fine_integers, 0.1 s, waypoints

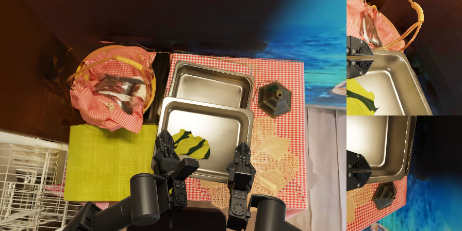R 458 -189 215, 82 -16 -54, -8 -98 16, 3. L 480 87 210, 87 20 -45, -6 -86 -50, 8. Camera 376 40 1131, 18 2 -98, 8 -100 -1
45809,-18897,21480,26078,42,13920,314,47963,8663,20951,-23265,4375,-13335,827

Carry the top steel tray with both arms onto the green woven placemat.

44503,-17736,20689,26020,-712,13677,0,46010,9711,20033,-23479,5142,-13375,0
